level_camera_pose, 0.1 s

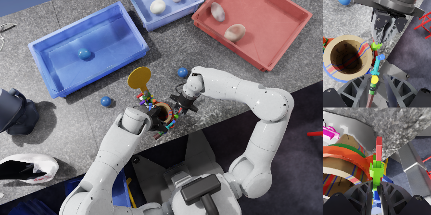R 83 1050 227, -28 87 -41, 86 4 -50, 9. L 6 975 173, 45 87 17, 79 -30 -54, 17. Camera 1257, 0 97 24, 100 0 0
R521763307472587459586504450009 L501744293545587517579470446017

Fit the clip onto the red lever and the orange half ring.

R521763307472587459586503449000 L501744293545587517579470446018
